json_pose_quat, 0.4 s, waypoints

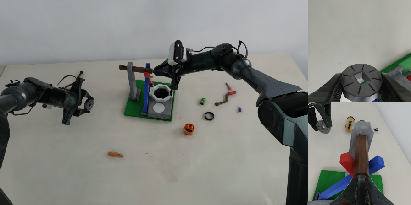R 493 -12 183, 24 85 -47, 97 -20 14, 10. L 431 249 85, 34 -43 -84, 80 -34 50, 46. Camera -2 27 714, 56 -3 -83, -5 -100 0
{"right": {"position": [0.493, -0.012, 0.183], "rotation": [0.276, -0.641, -0.570, -0.434], "gripper": 0.010}, "left": {"position": [0.431, 0.249, 0.085], "rotation": [0.283, 0.818, 0.499, 0.035], "gripper": 0.046}}

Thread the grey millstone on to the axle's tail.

{"right": {"rotation": [0.274, -0.639, -0.572, -0.435], "gripper": 0.000}, "left": {"position": [0.490, 0.203, 0.163], "rotation": [0.282, 0.815, 0.505, 0.038], "gripper": 0.034}}
